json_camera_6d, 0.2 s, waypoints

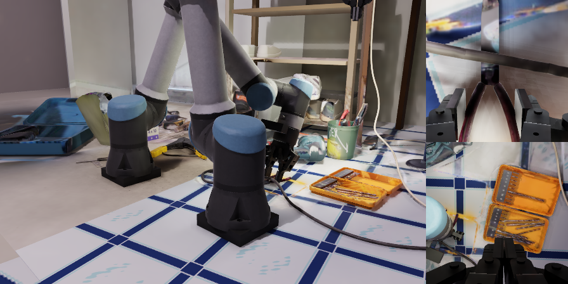R 397 -355 1008, 2 95 31, 86 14 -49, 1. L 186 103 1128, -30 95 3, -59 -21 78, 36. Camera 414, 0 -97 -26
{"right": {"position": [0.397, -0.355, 1.008], "rotation": [0.510, -0.276, 0.815, 0.860, 0.140, -0.491], "gripper": 0.001}, "left": {"position": [0.186, 0.103, 1.128], "rotation": [-0.747, -0.216, -0.629, -0.593, -0.212, 0.777], "gripper": 0.036}}

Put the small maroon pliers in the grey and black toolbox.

{"right": {"position": [0.397, -0.356, 1.008], "rotation": [0.510, -0.276, 0.815, 0.860, 0.140, -0.490], "gripper": 0.000}, "left": {"position": [0.186, 0.104, 1.129], "rotation": [-0.746, -0.221, -0.628, -0.593, -0.210, 0.778], "gripper": 0.000}}
